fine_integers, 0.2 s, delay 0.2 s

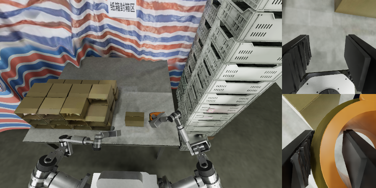R 501 -161 144, 37 39 -84, 72 -69 0, 30. L 389 140 128, 46 -23 -86, 0 -97 26, 40. Camera -76 -65 1245, 62 1 -78, 3 -100 1
50098,-16054,14421,-25889,-11103,-7597,3043,38866,13955,12783,28003,840,6828,4025

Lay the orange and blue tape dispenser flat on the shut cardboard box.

52206,-7151,18397,-27325,-8661,-8193,0,38864,13955,12780,28003,843,6828,3932
